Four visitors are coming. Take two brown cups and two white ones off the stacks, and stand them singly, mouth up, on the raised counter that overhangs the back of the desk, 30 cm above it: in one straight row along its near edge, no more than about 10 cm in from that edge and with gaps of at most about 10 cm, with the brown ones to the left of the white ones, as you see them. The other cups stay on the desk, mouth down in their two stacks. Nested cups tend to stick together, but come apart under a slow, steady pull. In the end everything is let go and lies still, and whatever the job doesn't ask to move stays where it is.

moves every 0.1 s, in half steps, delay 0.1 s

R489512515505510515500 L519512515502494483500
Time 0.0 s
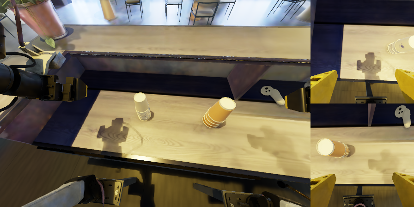C557 R606568291504590544599500490094 L428565305503586551600499495094

R480524528510518528500 L536524528505488469500
R473532535510532548500 L549534535499474445500
R472524536514544562500 L555528535497462429500
R474514533514550567500 L549520532496454422500
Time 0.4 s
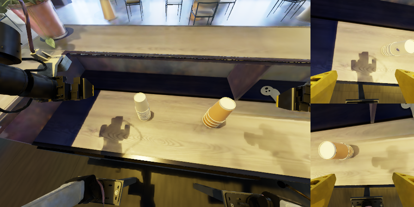C557 R604574293497590544597513480094 L432570307512586549599485502094

R476512529511552568500 L544520530490452420500
R475508526508550568500 L536520526486452421500
R477506525508550568500 L533516526483454421500
R478506523505548568500 L535518524479456423500
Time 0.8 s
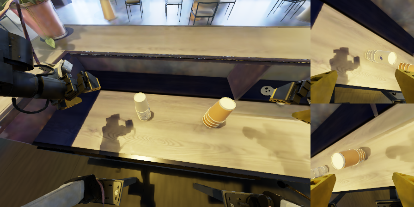C557 R602579296482586548579541455094 L437575310530582549584453527094

R478506523504546569500 L533518526477458424500
R480502525502544568500 L532518524475460425500
R480504525502542568500 L532518524473462423500
R481504523501540569500 L531516523470464423500
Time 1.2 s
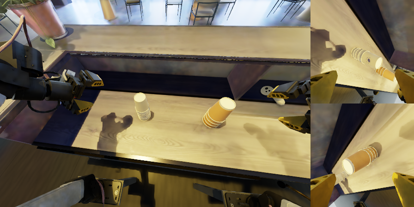C557 R601583298469579552549560437094 L441580313546575548556434550094

R482506522497540571500 L532516521470466423500
R484504523497538571500 L530516520467468423500
R485504525496536572500 L530514520465470423500
R485508525494534574500 L529514522462474424500
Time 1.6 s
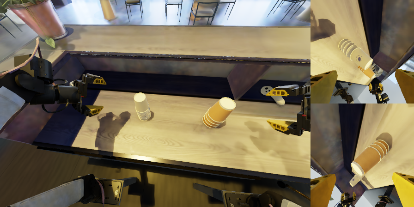C557 R599587300457570557512567427094 L445585316561564546521430569094

R488508524491532574500 L528514520459476424500
R487510523490528575500 L526514519456480424500
R490508523489526577500 L526512516453482424500
R489510520486522577500 L526512516452486425500
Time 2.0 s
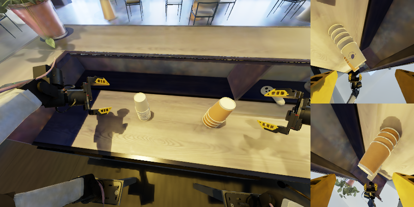C557 R598591302446557562476560423094 L449590319575551543490445583094

R491508519486520577500 L526514513452488425500
R488508516486516577500 L526518510449492428500
R486508515483514577500 L527522506449498431500
R485512513482508576500 L530524506455502442500
